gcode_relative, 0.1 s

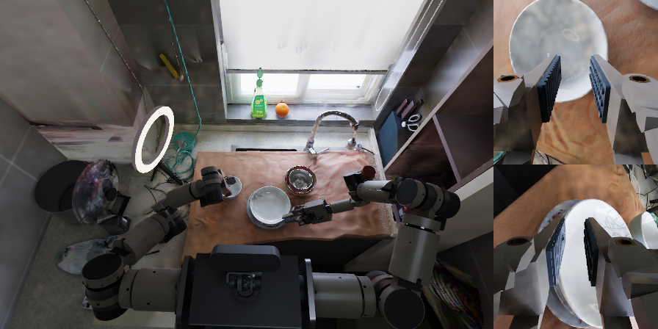R 308 -158 107, -2 80 -60, 57 50 65, 14. L 441 99 106, 24 -12 -96, -91 -36 -19, 23. Camera -86 -21 1238, 50 3 -87, 3 -100 -2

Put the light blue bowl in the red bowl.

T1 G91 G1 X0.0 Y0.0 Z0.0 A0.0 B0.0 C0.0 S13.3
T2 G91 G1 X19.8 Y29.1 Z15.3 A-0.9 B-1.7 C6.9 S23.9
